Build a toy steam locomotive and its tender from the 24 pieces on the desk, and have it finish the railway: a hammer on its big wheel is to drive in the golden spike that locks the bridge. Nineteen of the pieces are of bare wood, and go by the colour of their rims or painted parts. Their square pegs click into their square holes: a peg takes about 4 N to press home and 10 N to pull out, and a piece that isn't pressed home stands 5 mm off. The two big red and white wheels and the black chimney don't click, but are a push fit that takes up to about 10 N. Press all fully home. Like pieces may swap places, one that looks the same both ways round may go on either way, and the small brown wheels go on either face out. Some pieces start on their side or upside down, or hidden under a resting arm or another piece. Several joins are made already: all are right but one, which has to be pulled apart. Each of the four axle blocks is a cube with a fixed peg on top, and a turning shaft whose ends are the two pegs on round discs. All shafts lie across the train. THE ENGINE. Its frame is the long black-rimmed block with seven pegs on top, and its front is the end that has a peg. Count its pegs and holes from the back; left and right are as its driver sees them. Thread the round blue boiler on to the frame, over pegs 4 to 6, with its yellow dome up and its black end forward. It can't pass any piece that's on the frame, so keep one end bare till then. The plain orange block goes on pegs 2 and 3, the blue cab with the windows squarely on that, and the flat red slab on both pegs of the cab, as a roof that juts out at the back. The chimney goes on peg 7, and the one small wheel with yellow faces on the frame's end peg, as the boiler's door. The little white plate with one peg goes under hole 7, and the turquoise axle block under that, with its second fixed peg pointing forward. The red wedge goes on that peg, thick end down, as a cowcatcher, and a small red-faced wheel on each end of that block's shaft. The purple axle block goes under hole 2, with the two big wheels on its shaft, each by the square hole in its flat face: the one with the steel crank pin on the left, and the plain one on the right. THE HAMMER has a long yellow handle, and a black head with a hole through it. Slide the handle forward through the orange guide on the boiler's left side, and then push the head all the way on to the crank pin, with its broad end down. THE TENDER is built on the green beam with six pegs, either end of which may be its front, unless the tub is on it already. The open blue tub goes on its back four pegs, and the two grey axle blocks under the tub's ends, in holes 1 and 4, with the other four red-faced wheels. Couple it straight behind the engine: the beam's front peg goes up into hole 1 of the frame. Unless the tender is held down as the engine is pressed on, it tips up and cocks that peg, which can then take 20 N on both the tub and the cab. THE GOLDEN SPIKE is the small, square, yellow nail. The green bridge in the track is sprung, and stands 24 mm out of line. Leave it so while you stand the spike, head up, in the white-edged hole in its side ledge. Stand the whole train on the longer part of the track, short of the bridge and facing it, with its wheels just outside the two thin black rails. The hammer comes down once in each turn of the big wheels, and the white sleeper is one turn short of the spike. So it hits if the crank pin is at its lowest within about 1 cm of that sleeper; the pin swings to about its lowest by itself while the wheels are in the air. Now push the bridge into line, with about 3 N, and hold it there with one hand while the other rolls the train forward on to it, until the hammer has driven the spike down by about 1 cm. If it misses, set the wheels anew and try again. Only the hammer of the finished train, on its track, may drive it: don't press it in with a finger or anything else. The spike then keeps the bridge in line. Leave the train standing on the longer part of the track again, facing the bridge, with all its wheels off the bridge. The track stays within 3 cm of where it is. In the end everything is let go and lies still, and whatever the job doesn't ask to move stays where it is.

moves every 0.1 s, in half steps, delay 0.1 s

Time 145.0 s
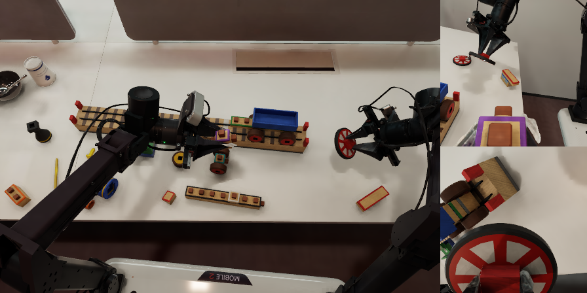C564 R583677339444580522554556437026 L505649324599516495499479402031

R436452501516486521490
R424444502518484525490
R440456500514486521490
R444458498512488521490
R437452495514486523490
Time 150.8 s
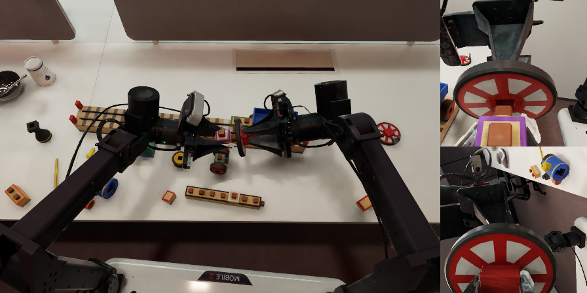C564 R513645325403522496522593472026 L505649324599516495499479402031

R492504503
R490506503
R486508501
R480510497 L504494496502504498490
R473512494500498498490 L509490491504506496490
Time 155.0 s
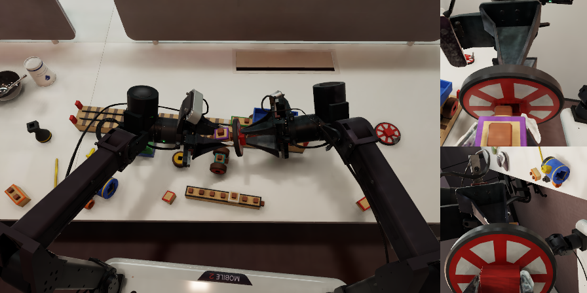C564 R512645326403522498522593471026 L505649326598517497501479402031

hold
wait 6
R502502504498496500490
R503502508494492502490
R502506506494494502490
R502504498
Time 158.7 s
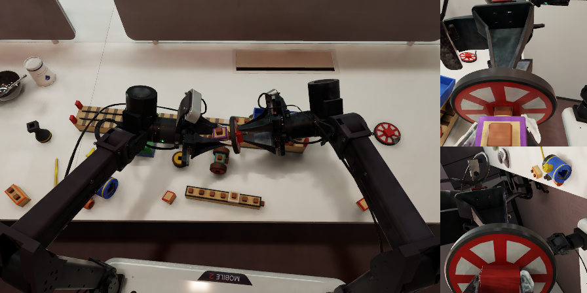C564 R511647328402521495521593470026 L504650327598518498502479402031

R492500497 L504496496
R492500497 L504496496
R492500499 L504496496
R494500498 L504496496
R494500496 L504496496
R494500496 L506496496
R494500498 L504498496
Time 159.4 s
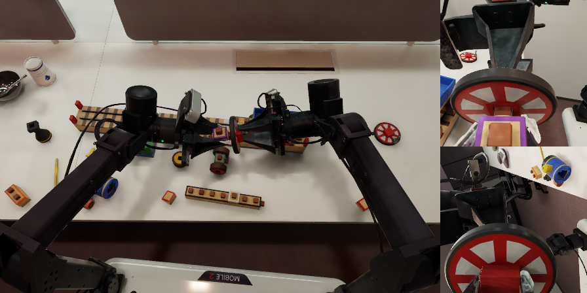C564 R511647328402521496521593470026 L504650327598518499502479402031

R496500498 L504498496
R496500498 L504498496
R496500498 L504498496
R496500498 L504498496
R496500496 L504498496
R496500498 L504498496
R488502497500496500490 L508494493502504498490
R482504497500494502490 L509492491502504498490
R482506497500494502490 L509492491504506498490
R481506493498494500490 L511490489504506496490
R490506497 L509488489504506496490
R490506495 L509488489504506496490
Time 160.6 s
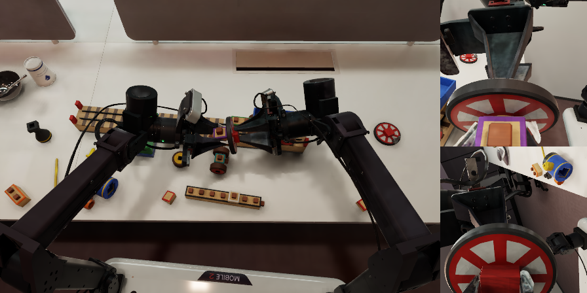C564 R509647328402521494522593471026 L504650327598518499502480402031

R490506495 L511488489504508496490
R490506495 L511488489504508496490
R490506495 L511488487504508496490
R494504498 L507492489502506498490
R500502500500500500490 L504496494500504498490
R502500502 L502500496498502500490
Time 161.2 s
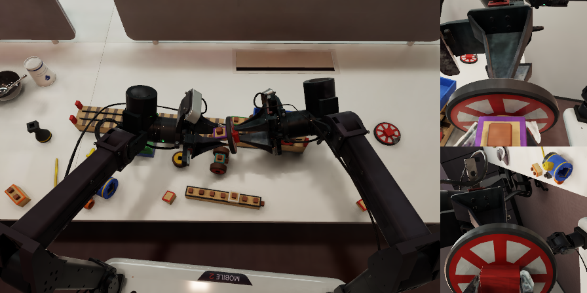C564 R509647328402521494522593470026 L504649327598518499502480402031

L502500496
L502500496
L502500496
L502500496
L502500496
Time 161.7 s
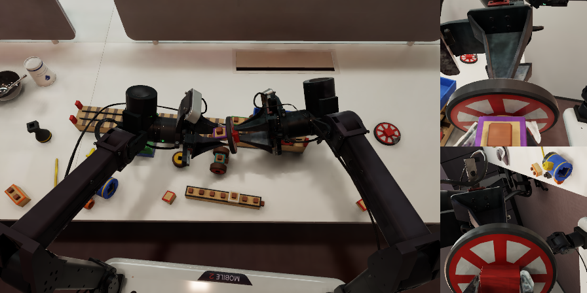C564 R509647328402521494522593470026 L504649327598518499502480402031

L502500496
L502500496
L502500496
L502500496
L502500496
L502500496
L502500496
L502500496
R502500500502500500514
R502500500502500500514
R500500502502500500511
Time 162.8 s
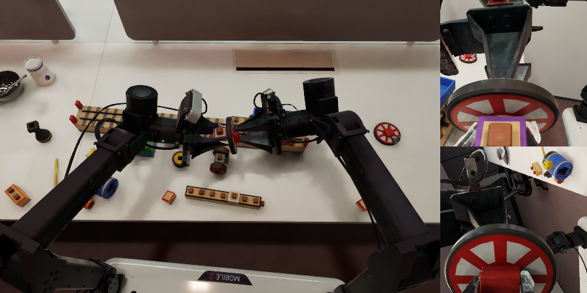C564 R509647328402520493522593470032 L505649326598518497501479402031

R502502504 L495500508
R502504502 L495498508
R502504502 L495498508
R502504502 L494500506
R502504502 L496500506
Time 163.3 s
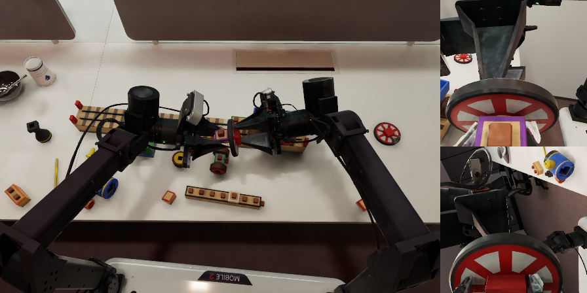C564 R508646328402520493521593471038 L505649325598517496500479402031

R502504502 L498500506
L498502504
L498502504
L498502504
hold
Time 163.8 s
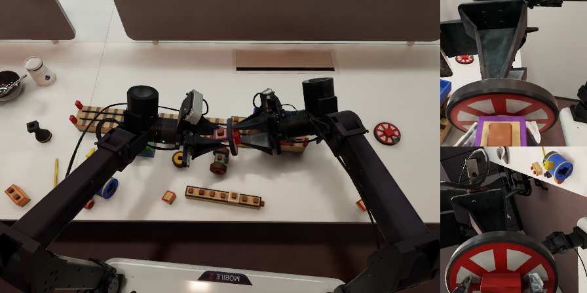C564 R508647328402521493522593471038 L505649326598517497500479402031

hold
hold
hold
R520496501
R542492503
R558488504
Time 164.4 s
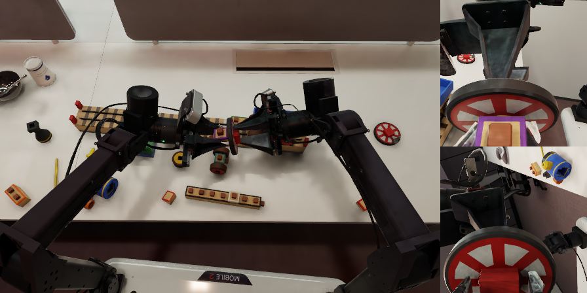C564 R512647328403522494522593471038 L504649326598517497501479402031

R560486502502498502500
R564494497510500495500 L511508507508498503490
R568500495519502489500 L519516517517498509490
R566516491522504478500 L532528526527498514490
R559530490524502470500 L536536531534498520490
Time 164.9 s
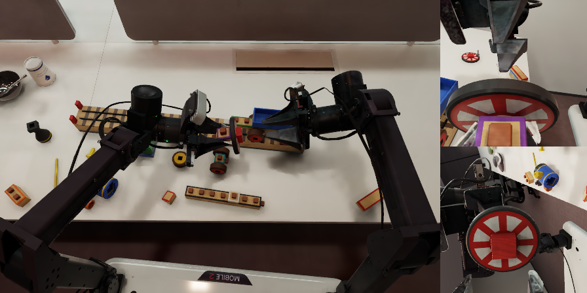C564 R526646330404527498527594478038 L507651328598521500503486401031

R551536488521502464500 L538540529536498523490
R549534484521502464500 L536538527538500525490
R547536487521502462500 L534538524538504525490
R547540487519502462500 L532538522538506525490
R549540490517502461500 L529538518536508525490
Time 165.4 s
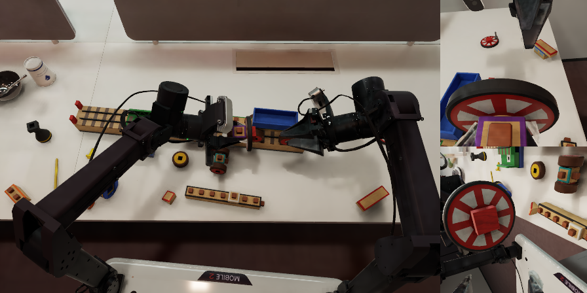C564 R538654328415552507551585493038 L515660334592538507502514401031

R552538492517502461500 L527538516536508527490
R554538494515504461500 L527538514534510528490
R556536496515506461500 L525538512534512528490
R558534496515506461500 L523536508532514528490
R558530498515506461500 L521534507532514530490
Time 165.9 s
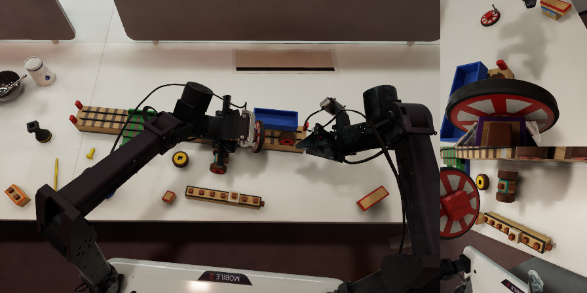C564 R550664326435574516575566501038 L521669337583554512488539409031

R562528497515508461500 L518534505530516530490
R564526497515508461500 L516536505530518528490
R566522495513508459500 L516536503528520528490
R568520495511508459500 L516534501528520530490
R572516491511508459500 L514532499528520530490
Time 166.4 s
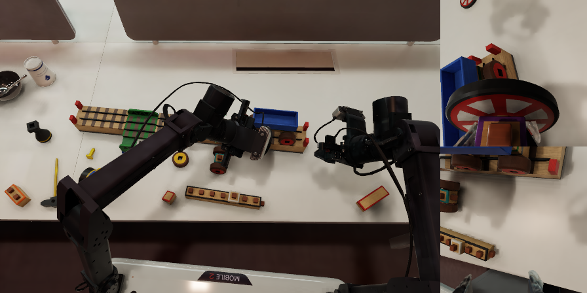C564 R566671325465589529593536502038 L525678339570570516463555425031

R573514489509508459500 L512532497526522530490
R573510485507506459500 L510530499524522528490
R571508481505504460500 L508530497524522528490
R561504480502502466500 L508530495524524530490
R549500482500502472500 L508530495524526530490
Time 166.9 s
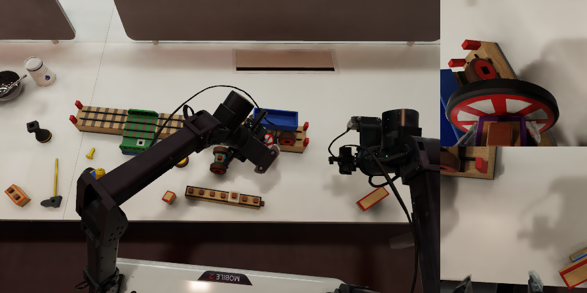C564 R581673321494594534600506500038 L528684339556580520439557445031

R527500490499500484500 L506530494522526530490
R512500495499500492500 L504528494522526530490
R504500498 L504526494520526531490
L504526494520526531490
L502528494518528531490
